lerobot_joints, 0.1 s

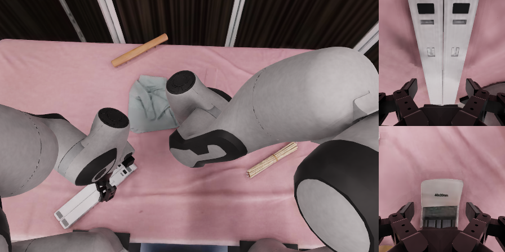R joints 4 16 27 -143 -25 145 122, 358 -32 33, -8 -20 -98, -92 39 0, 80. L joints 13 -6 -18 -174 27 140 -31, 180 287 36, -38 35 -86, -68 -73 1, 76. Camera 90 1 853, 36 1 -93, 6 -100 1
{"right_j1.pos": 4.3, "right_j2.pos": 16.3, "right_j3.pos": 27.1, "right_j4.pos": -142.9, "right_j5.pos": -25.4, "right_j6.pos": 144.7, "right_j7.pos": 121.8, "right_grip.pos": 94, "left_j1.pos": 13.1, "left_j2.pos": -5.7, "left_j3.pos": -18.0, "left_j4.pos": -173.9, "left_j5.pos": 26.6, "left_j6.pos": 140.1, "left_j7.pos": -31.2, "left_grip.pos": 90}

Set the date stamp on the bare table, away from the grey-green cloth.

{"right_j1.pos": 4.6, "right_j2.pos": 17.1, "right_j3.pos": 26.6, "right_j4.pos": -142.7, "right_j5.pos": -26.2, "right_j6.pos": 145.3, "right_j7.pos": 122.4, "right_grip.pos": 94, "left_j1.pos": 9.2, "left_j2.pos": -13.8, "left_j3.pos": -18.2, "left_j4.pos": -173.5, "left_j5.pos": 17.9, "left_j6.pos": 133.0, "left_j7.pos": -24.7, "left_grip.pos": 90}
